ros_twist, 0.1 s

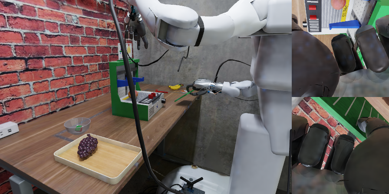R 326 -221 96, 72 -16 -67, -66 15 -74, 6, tips -13 -148 241, -13 -162 242, -3 -137 150, 18 -140 143, 34 -152 127. L 500 156 409, -12 -1 -99, 84 -53 -9, 72, tips -55 125 240, -55 209 239, -19 146 142, 0 150 131, 19 159 122. Camera 42 970 418, 45 -85 -28, -88 -47 0

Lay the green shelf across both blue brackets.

right_twist: {linear: {x: 0.002, y: 0.001, z: 0.022}, angular: {x: 0.00, y: 0.00, z: 0.00}}
right_gripper: {position: 0.000}
right_thumb: {thumb_x: 0.000, thumb_y: 0.000, thumb_z: 0.000}
right_index: {index_x: 0.000, index_y: 0.000, index_z: 0.000}
right_middle: {middle_x: 0.000, middle_y: 0.000, middle_z: 0.000}
right_ring: {ring_x: 0.000, ring_y: 0.000, ring_z: 0.000}
right_little: {little_x: 0.000, little_y: 0.000, little_z: 0.000}
left_twist: {linear: {x: 0.000, y: 0.000, z: 0.000}, angular: {x: 0.00, y: 0.00, z: 0.00}}
left_gripper: {position: 0.075}
left_thumb: {thumb_x: 0.000, thumb_y: 0.000, thumb_z: 0.000}
left_index: {index_x: 0.000, index_y: 0.000, index_z: 0.000}
left_middle: {middle_x: 0.000, middle_y: 0.000, middle_z: 0.000}
left_ring: {ring_x: 0.000, ring_y: 0.000, ring_z: 0.000}
left_little: {little_x: 0.000, little_y: 0.000, little_z: 0.000}
